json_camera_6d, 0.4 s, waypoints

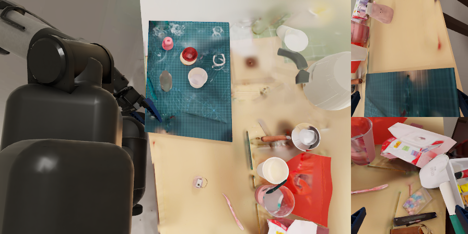R 125 465 712, 77 -10 63, 26 95 -17, 101. L -86 15 907, 64 70 32, -57 14 81, 101. Camera 955, 0 -17 -99
{"right": {"position": [0.125, 0.465, 0.712], "rotation": [0.576, -0.298, -0.761, 0.265, 0.949, -0.171], "gripper": 0.101}, "left": {"position": [-0.086, 0.015, 0.907], "rotation": [-0.518, 0.703, -0.488, -0.568, 0.144, 0.810], "gripper": 0.101}}

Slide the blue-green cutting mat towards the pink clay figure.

{"right": {"position": [0.125, 0.465, 0.712], "rotation": [0.576, -0.298, -0.761, 0.265, 0.949, -0.171], "gripper": 0.101}, "left": {"position": [-0.061, 0.029, 0.903], "rotation": [-0.496, 0.708, -0.502, -0.561, 0.180, 0.808], "gripper": 0.101}}
